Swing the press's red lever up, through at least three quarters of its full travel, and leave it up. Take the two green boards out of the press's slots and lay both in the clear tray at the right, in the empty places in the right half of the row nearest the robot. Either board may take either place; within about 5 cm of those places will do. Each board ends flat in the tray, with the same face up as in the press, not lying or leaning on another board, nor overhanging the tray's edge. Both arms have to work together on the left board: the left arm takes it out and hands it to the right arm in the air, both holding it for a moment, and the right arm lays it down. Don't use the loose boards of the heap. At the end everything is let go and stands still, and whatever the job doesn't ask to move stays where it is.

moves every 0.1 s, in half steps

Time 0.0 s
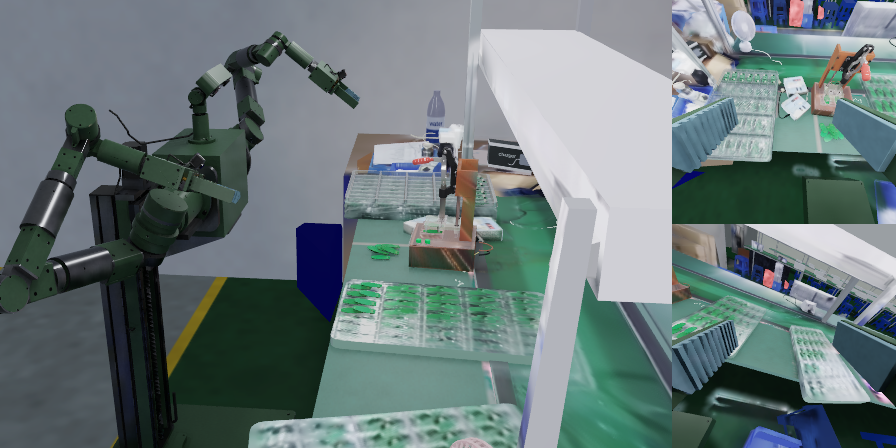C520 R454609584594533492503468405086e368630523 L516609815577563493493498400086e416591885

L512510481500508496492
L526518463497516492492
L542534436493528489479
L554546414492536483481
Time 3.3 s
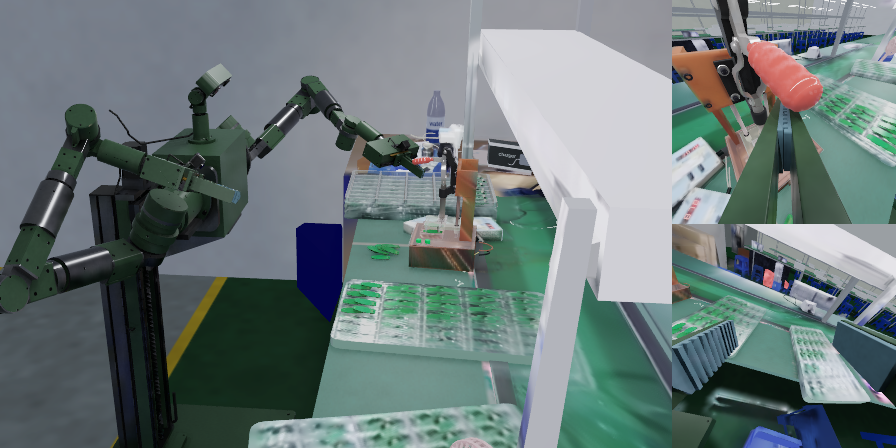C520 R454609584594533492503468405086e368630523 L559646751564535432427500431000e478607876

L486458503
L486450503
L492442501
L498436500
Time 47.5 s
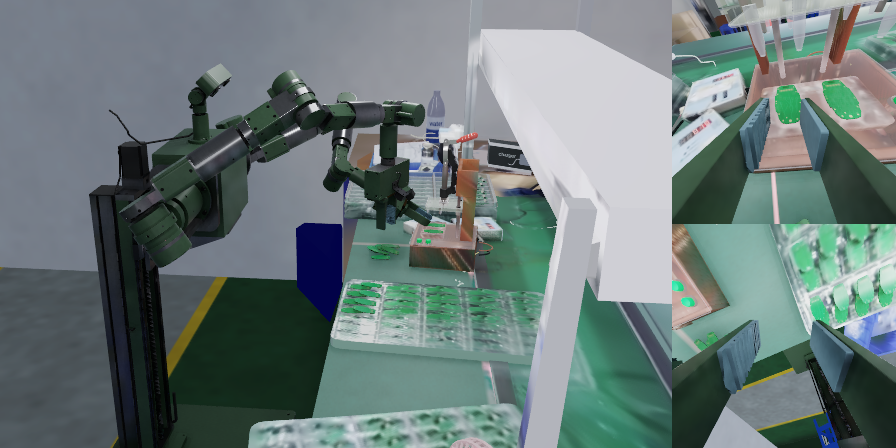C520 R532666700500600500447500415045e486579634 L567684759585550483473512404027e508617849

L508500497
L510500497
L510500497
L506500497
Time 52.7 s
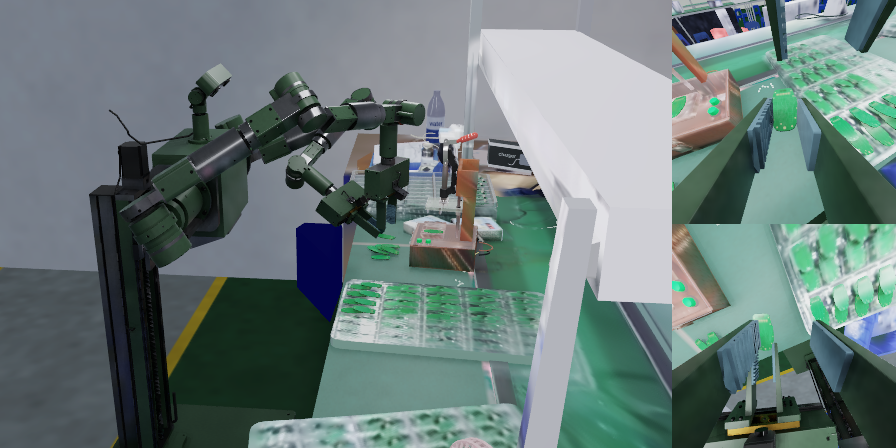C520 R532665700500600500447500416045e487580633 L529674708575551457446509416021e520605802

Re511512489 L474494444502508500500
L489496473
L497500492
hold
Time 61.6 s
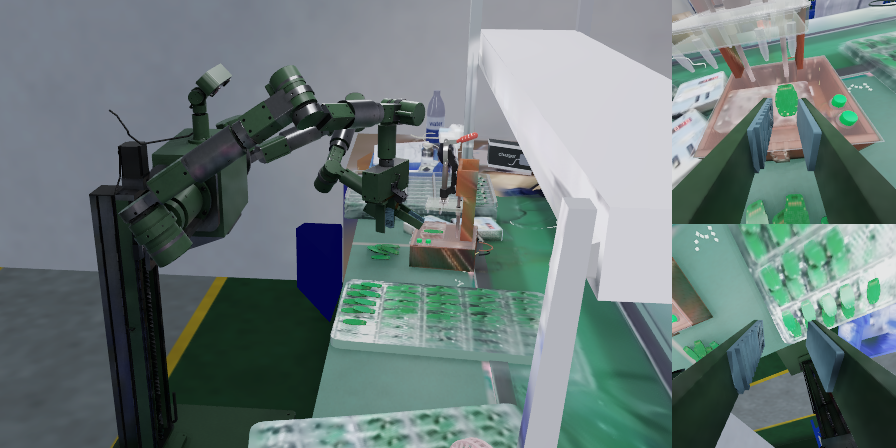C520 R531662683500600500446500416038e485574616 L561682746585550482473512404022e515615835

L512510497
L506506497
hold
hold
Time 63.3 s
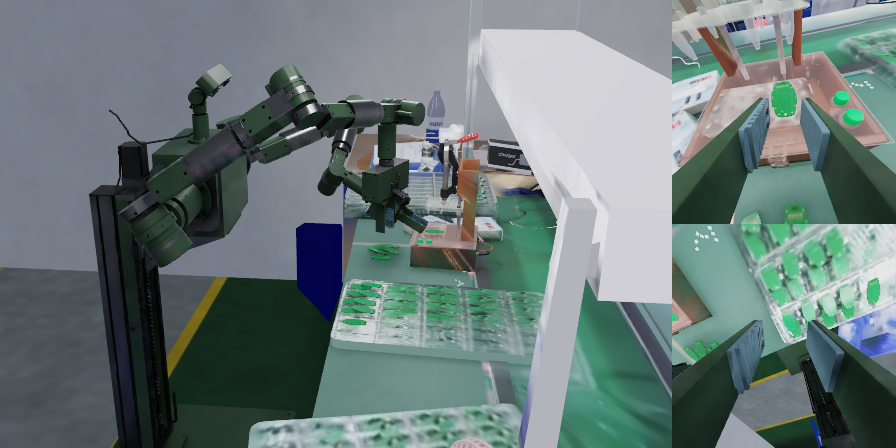C520 R531662683500600500446500416038e485574616 L562684746584551480471511405028e515617836

hold
L504500502
L510500501498498500500
L514498499
L514500499
L500500500500500500500
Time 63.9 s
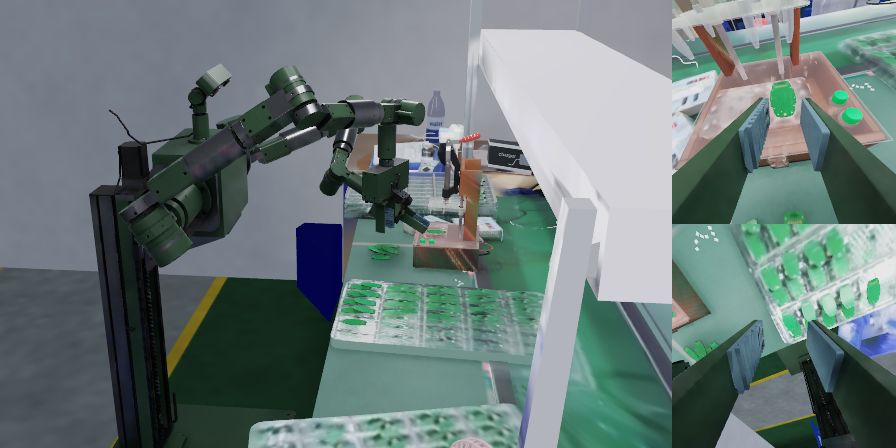C520 R531662683500600500446500416038e485574616 L564684745584551480471510405028e515617836

L500500500
L508500503
L504500502
hold
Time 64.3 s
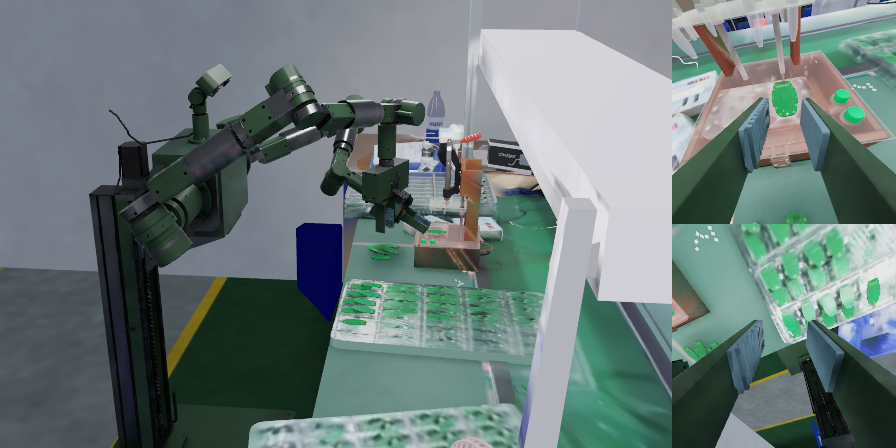C520 R531662683500600500446500416038e485574616 L564684745584551480471511405028e515617836

hold
L498496502500494498500
L496492502502490498500
L498492498502494500493
L502492496500498500493
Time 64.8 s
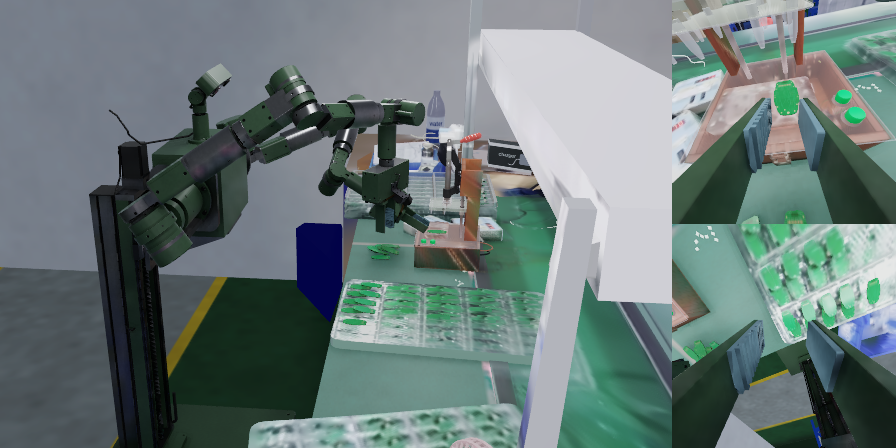C520 R531662683500600500446500416038e485574616 L564683746585551484475512404023e516616833

L506496497
L508500497
L506502499
L504502500
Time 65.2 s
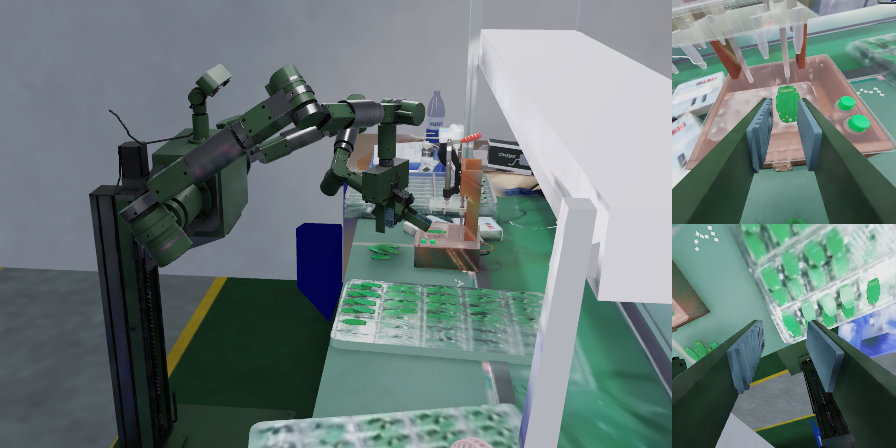C520 R531662683500600500446500416038e485574616 L565683746585550485476512404022e516616833

hold
hold
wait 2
L500504498
L502508496
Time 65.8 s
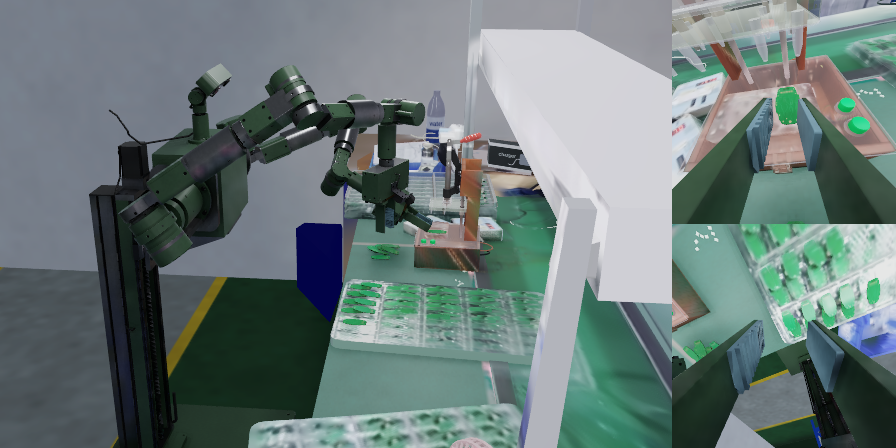C520 R531662683500600500446500416038e485574616 L566683746585550485476512404022e516616833

L502510498
L502508500
L500506498500500500506
L500502498500500500506
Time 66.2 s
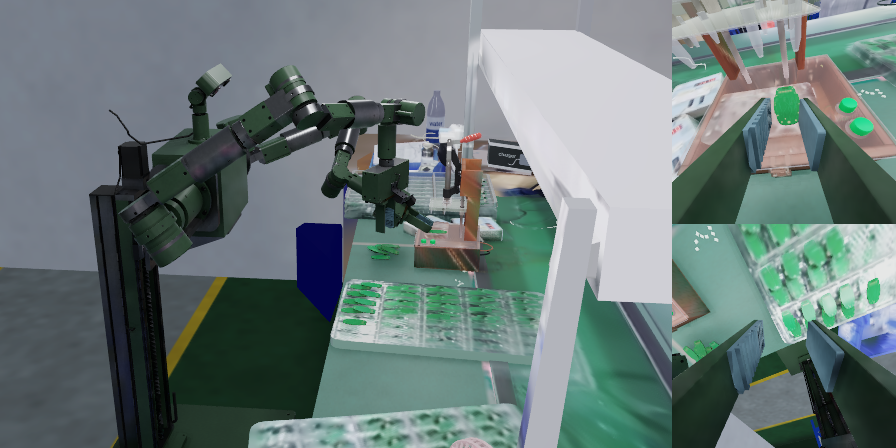C520 R531662683500600500446500416038e485574616 L566683745586549485476512404026e517617832

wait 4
L500502498
L502502498
L506500497
L508500497
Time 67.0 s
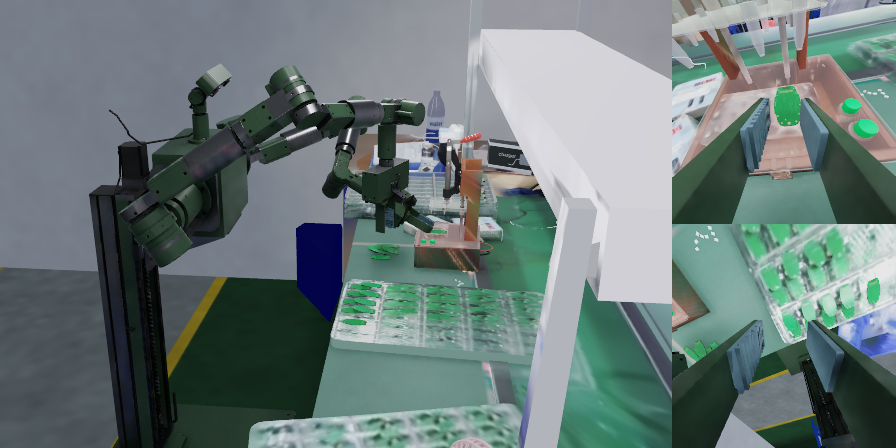C520 R531662683500600500446500416038e485574616 L567684745585550486477512404027e517617832

L508502497
L508500497
L500500500500500500500
L500500500
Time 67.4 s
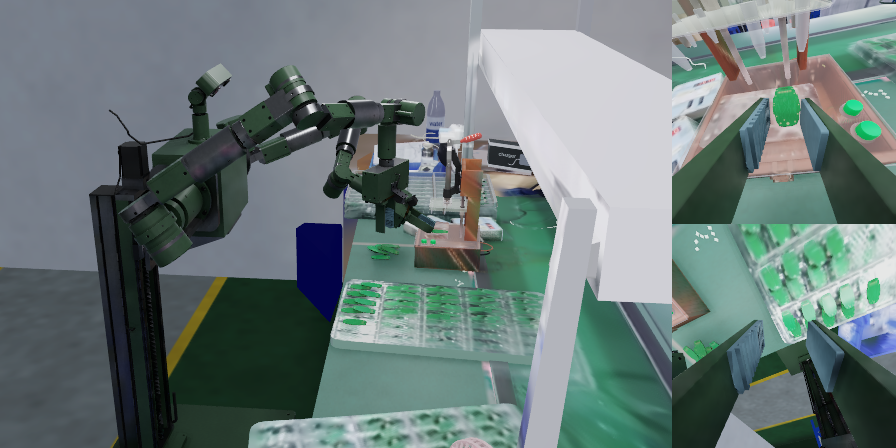C520 R531662683500600500446500416038e485574616 L568684745585550485476512404027e517617832

L504500498
hold
hold
hold
L502500500498502500500
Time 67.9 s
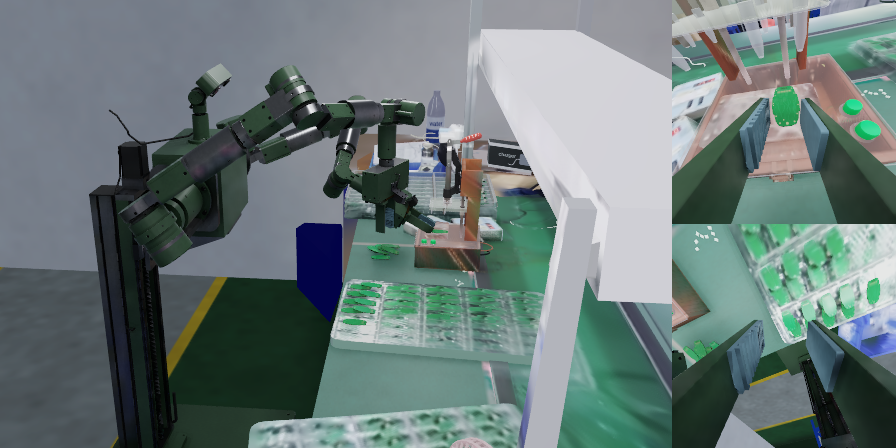C520 R531662683500600500446500416038e485574616 L568684745585550485476513404027e517616832

L502498500
L506498499
L506500497
L504500498
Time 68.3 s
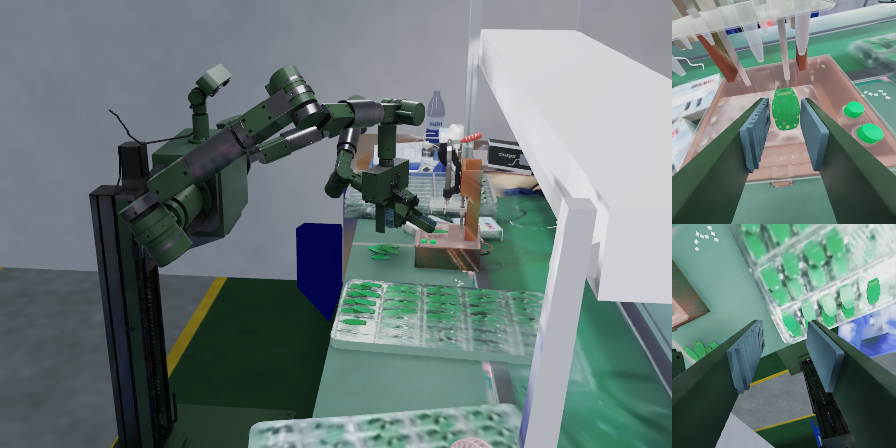C520 R531662683500600500446500416038e485574616 L569684745585550485476512404027e516617833

hold
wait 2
L500502500
L502504498
L500502498498500500495
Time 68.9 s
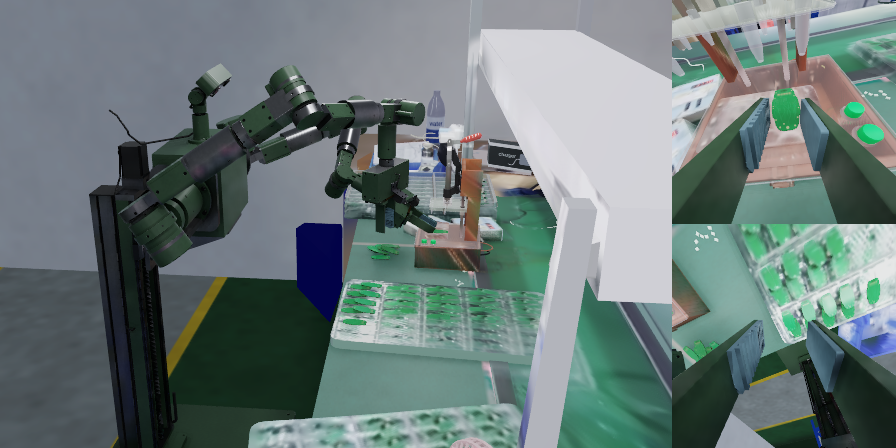C520 R531662683500600500446500416038e485574616 L569684745585550484475512404026e516617833

L500502498498500500495
L500502498
hold
L500502500500500500495
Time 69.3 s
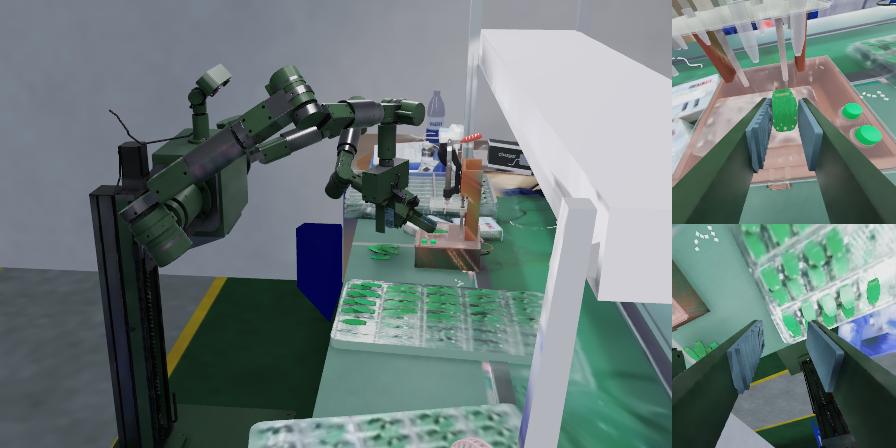C520 R531662683500600500446500416038e485574616 L569684744585550484475512404023e517617833

L500502500500500500495
hold
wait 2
L500500500500500500507
hold
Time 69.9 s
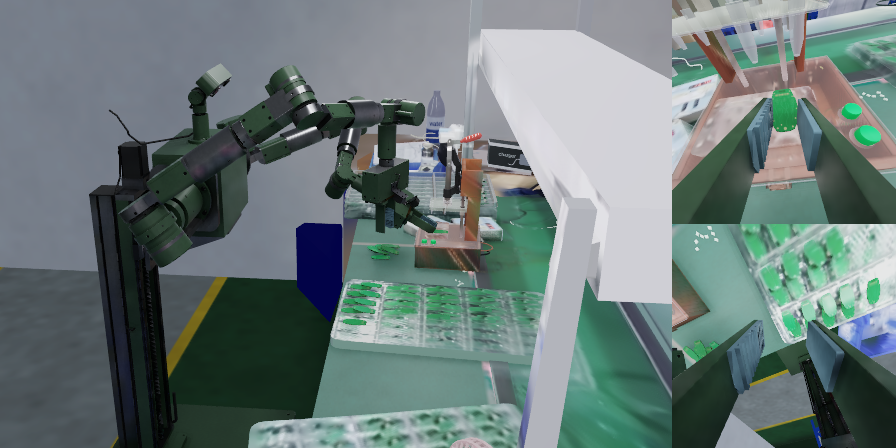C520 R531662683500600500446500416038e485574616 L569684744585550484475512404022e516618833

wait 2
L500498502490500503500
L498496502482500504500
L498496502478500504500
L500496502480500504500
